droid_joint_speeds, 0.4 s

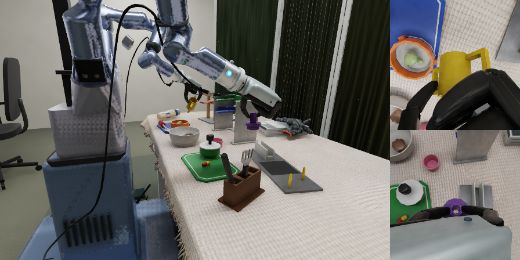R joints 41 -65 23 -115 -15 57 -31, 440 -241 150, 9 53 -84, 99 -14 2, 17, tips -11 77 130, -9 119 136, -16 85 83, -34 84 78, -53 89 76. L joints -90 -88 -2 -116 -33 101 34, 383 233 133, 8 -13 -99, 93 36 3, 44, tips 21 63 129, 24 128 136, 23 85 77, 39 86 69, 57 92 62. Camera 102 -782 286, 27 92 -28, 96 -28 0

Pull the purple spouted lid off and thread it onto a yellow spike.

[-0.45, -0.12, 0.06, 0.59, -0.84, -0.54, 0.46, 1.00, 0.000, 0.000, 0.000, 0.000, 0.000, 0.000, 0.000, 0.000, 0.000, 0.000, 0.000, 0.000, 0.000, 0.000, 0.000, 0.19, -0.21, 0.37, 0.18, 0.22, 0.28, -0.08, 0.80, 0.000, 0.000, 0.000, 0.000, 0.000, 0.000, 0.000, 0.000, 0.000, 0.000, 0.000, 0.000, 0.000, 0.000, 0.000]
